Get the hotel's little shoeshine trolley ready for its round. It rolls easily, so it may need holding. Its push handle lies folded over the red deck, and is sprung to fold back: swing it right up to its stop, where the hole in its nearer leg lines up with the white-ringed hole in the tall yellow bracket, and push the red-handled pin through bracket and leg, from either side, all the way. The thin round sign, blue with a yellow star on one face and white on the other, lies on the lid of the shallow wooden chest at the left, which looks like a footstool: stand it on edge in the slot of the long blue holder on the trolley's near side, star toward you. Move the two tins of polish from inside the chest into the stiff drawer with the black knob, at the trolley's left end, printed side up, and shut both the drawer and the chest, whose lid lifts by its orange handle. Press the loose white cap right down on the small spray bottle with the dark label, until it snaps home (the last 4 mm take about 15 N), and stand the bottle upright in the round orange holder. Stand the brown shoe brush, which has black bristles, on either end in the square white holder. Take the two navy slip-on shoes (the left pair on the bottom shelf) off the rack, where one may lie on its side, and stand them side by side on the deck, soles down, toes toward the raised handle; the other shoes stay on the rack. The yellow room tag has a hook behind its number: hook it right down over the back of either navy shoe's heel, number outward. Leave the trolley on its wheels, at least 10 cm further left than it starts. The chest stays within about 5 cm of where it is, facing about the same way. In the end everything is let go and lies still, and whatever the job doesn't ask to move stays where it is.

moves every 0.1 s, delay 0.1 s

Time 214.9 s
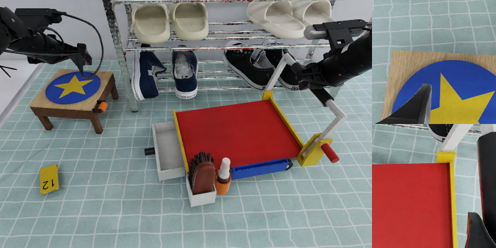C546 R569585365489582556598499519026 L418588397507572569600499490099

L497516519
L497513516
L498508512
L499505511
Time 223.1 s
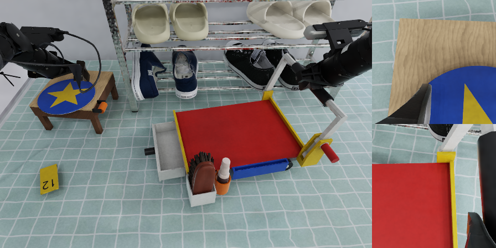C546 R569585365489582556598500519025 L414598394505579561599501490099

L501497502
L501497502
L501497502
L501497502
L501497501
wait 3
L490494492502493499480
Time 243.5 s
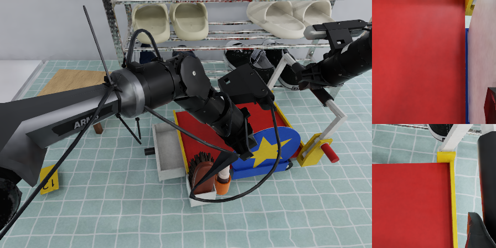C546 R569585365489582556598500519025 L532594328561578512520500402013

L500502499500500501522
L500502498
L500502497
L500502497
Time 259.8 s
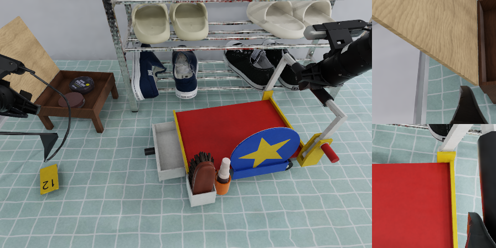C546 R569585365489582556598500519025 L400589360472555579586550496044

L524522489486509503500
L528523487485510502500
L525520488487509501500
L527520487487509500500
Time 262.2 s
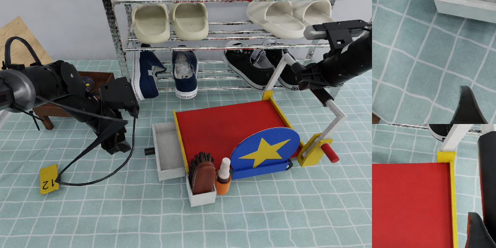C546 R569585365489582556598500519025 L463612345529594519532509406044

L517501496497509497500
L514501496497507497500
L511501497498505498500
L510501497498504498500
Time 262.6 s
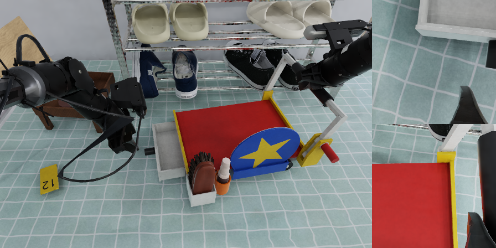C546 R569585365489582556598500519025 L467612344532593515525507403044

L510501497498505498500
L510501497498505497500
L510501497498505497500
L508501497498504498500
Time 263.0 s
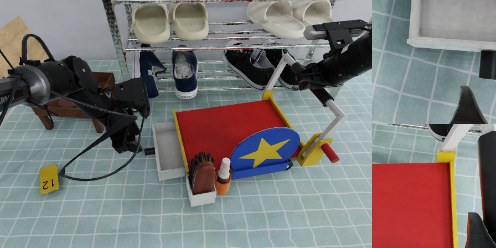C546 R569585365489582556598500519025 L469613344535593512521505402044

L505500498
L503500498
L502501499
L502501499
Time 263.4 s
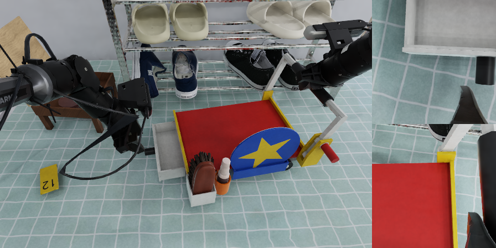C546 R569585365489582556598500519025 L470612344535593511520504402044

L502501499
L502501499
L502501499
L502501498
L501500498
L501500499
hold
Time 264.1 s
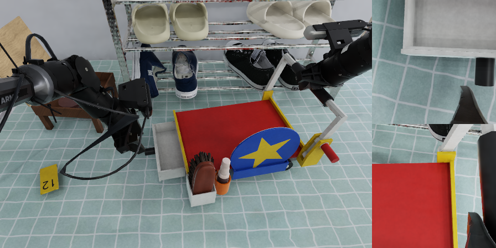C546 R569585365489582556598500519025 L470613343536593510519504402044

hold
L505511500
L509522500
L511527501
L509528501
L506523501
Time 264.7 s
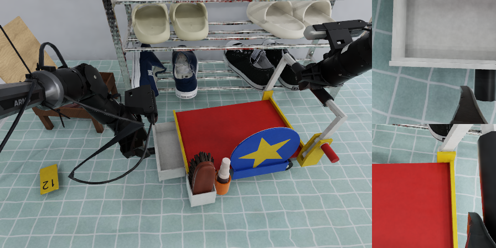C546 R569585365489582556598500519025 L474619343536593509518502402044

L504518501
L503513500
L502511500
L501508499
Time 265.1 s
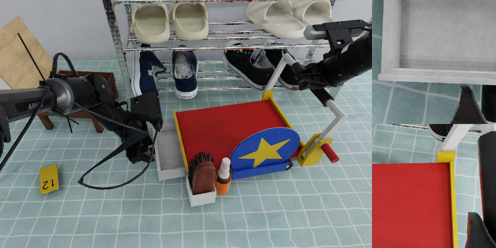C546 R569585365489582556598500519025 L475623344536593509518503402044

L499506499
L499504499499500501460
L499504499499499501460
L499503499500499501472
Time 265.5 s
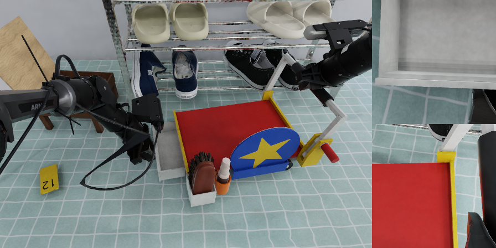C546 R569585365489582556598500519025 L476624344536593509518503402018

L499503499500500501483
L498503499500500501483
L499503498500500501483
L488503497
L478503494
L469503492
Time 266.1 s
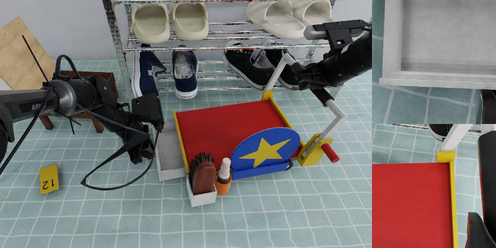C546 R569585365489582556598500519025 L475624344537593509519503402018

L462503491
L459503491
R507500501 L456503490
R512500502 L453503490500501503490
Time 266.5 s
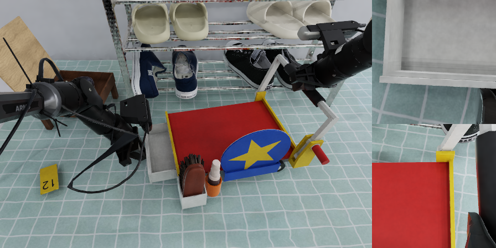C546 R565585364486582555598502522025 L468624343539592510520502402018

R513500502 L451503490500501503490
R513500502 L451502490500501503490
R513500503 L451503489500501503490
R512500502 L452502489500501503490
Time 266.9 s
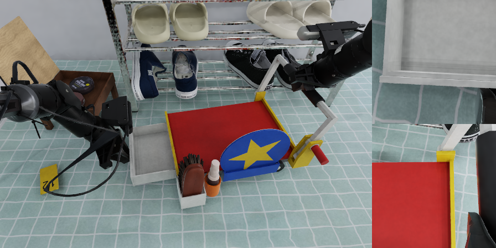C546 R565585364486582555598502522025 L457624341539592509520502402018

R511499502 L453502489501501504490
R511499502 L460502491501501504490
R511500502 L465503492501501504490
R513500503501502498500 L468502493501501505490
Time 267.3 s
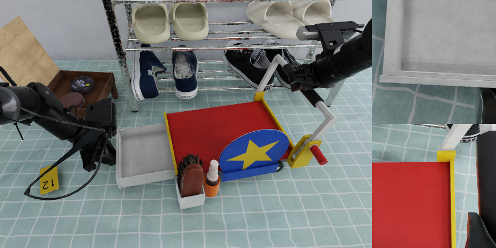C546 R564585364485582555598503522026 L452624339541591509520500402018

R515499503501502497500 L470503494501501505490
R517499503501502497500 L482503497501501505490
R517499503501502497500 L490503498502501506490
R517499503501502497500 L494503499501501506490
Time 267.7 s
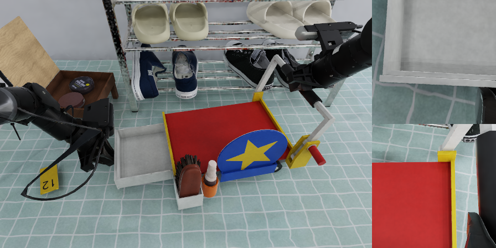C546 R564585364485582555597503522026 L452623339541591509520500402018

R516499503501502497500 L498503500501501506490
R512499502501502497500 L499503499501501505490
R509499502 L497503500501501505490
R505499501 L496503500501502505490
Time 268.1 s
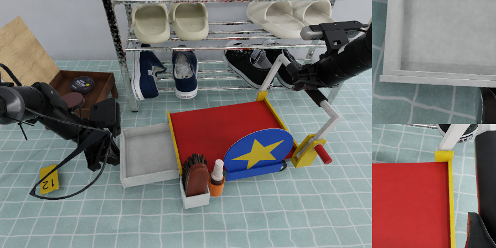C546 R568585365488582556598501521026 L455624339541591509521500402018

R503499501 L497503501502502505490
L495503501502502505490
L496503501502502505490
L497502501501502505490
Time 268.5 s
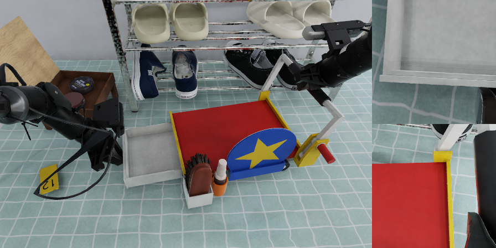C546 R569585365489582556598500520026 L457624340540591509521500402018

L498502501501502505490
R497499499 L496502501501502504490
R496500499 L495502502502502504490
R496500499 L495502501502502503523
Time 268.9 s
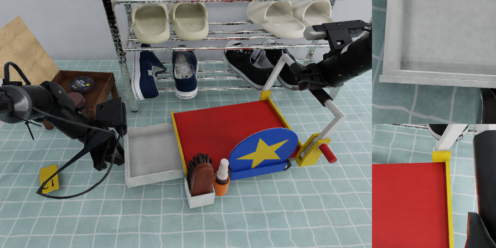C546 R569585365489582556598499519026 L457624340539592508521500402018

R496499499 L495502501502502503523
R496499499 L495502501502502503517
R496499499 L496502501
R496500499 L497501501
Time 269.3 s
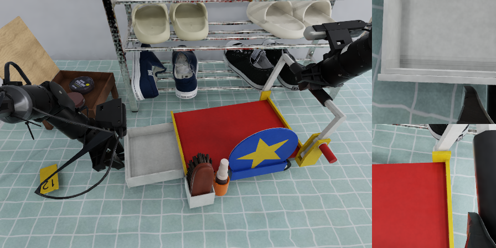C546 R570585365489582556598499519026 L457624339538592508519501402039

R496500499 L497501501
R497500499 L497501501
R496500499 L497501501
R496500499 L497501501
R497500499 L497501501
R496499499 L497501501
R496500499 L497501501
R496500499 L498501500
R497500499
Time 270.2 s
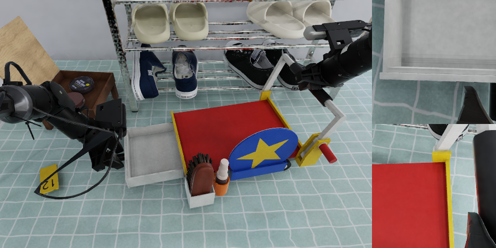C546 R569585365489582556598500519026 L456624340537593509518502402039

R497500499
R496500499
R496499499
R497500499
R497500500
R496500500
R496499499
R497500499
R497500499
R496499499
R497500499 L497486499
R497500499 L493473498
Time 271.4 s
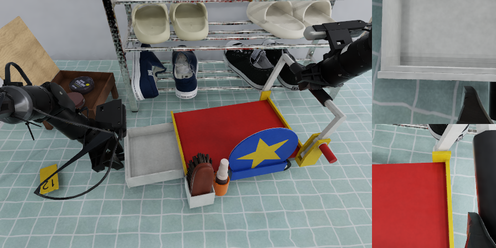C546 R570585365489582556598500519026 L456623339536593509517503402039

R496499499 L485464500501496500506
R496500499 L479461502501492499506
R497500499 L477468508501485497515
R497500499 L477475512502481496512
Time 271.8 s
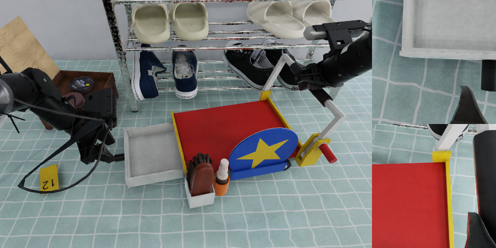C546 R570585365489582556598500519026 L449613340535592514526505404053

R496500499 L479480515503478496518
R496499499 L480481517504476495513
R497499499 L481481519505475495518
R497499500 L480481520505474495513
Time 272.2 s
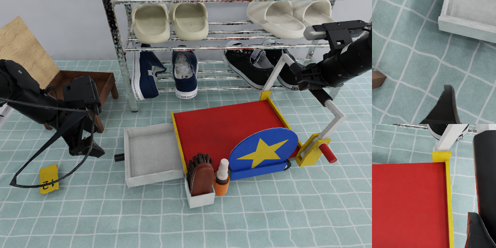C546 R570585365489582556598500519026 L443609344534591523545506411074

R496500499 L480482520505474495518
R497499499 L479482519505474494513
R496500499 L479482520505474494513
R496500499 L479482519505474494508
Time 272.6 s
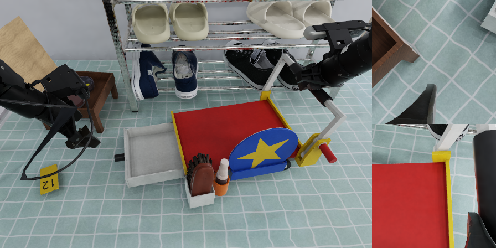C546 R570585365489582556598500519026 L436604349529588537570507429097

R497500499 L478481520506474495500
R497500499 L477480520506474495500
R496500499 L476481522506474495500
R496499499 L475481523507475496500
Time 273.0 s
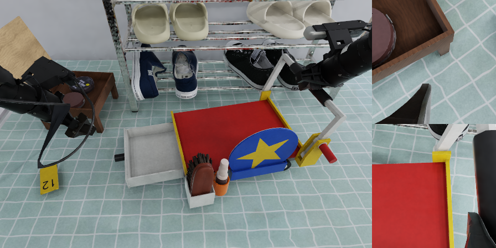C546 R570585365489582556598500519026 L431601354522586546585506448099

R497500500 L473488530507476496500
R496500499 L471494534508477495500
R496499499 L477498529506483496500
R496500499 L480503526505486496500
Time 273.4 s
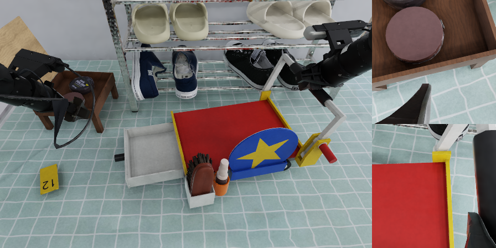C546 R570585365489582556598500519026 L423600362513582556595505470099

R497500499 L483504525505488496500
R497500499 L484503525505488496500
R496500499 L485502522505489496500
R496499499 L487500520504491496500
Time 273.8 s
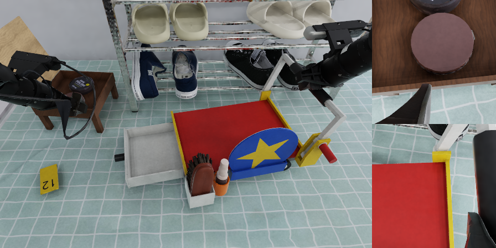C546 R570585365489582556598500519026 L419602367509580559598504479099

R497500499 L490499516504493497500
R496500499 L491498514503493497500
R496500499 L491498513503494497500
R497499499 L491498513503494497500
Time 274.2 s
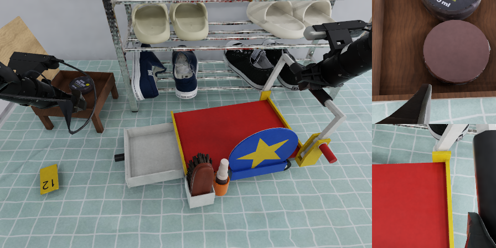C546 R570585365489582556598500519026 L417603371508579560599502484099

R497500499 L491498513503494498500
R496500499 L491498514503493498500
R496500499 L493497511503495498500
R496500499 L494497509503496499500
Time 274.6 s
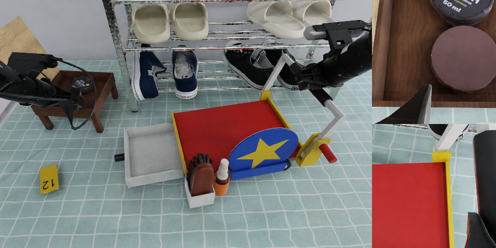C546 R570585365489582556598500519026 L416604373506579562599501489099

R497500499 L495497507502498499500
R497500499 L496497506502498499500
R497499500 L496497506
R497500500 L497496505
R497500499 L496496505502498499500
R497500499 L496496505
R497500500 L496496506
R497500500 L496496506502498499500
R497499499 L496496505502498499500
R497499499 L496496505502498499500
R497500499 L496496506502498499500
R497500499 L494505515502497499500
R497500500 L492511522503497499500
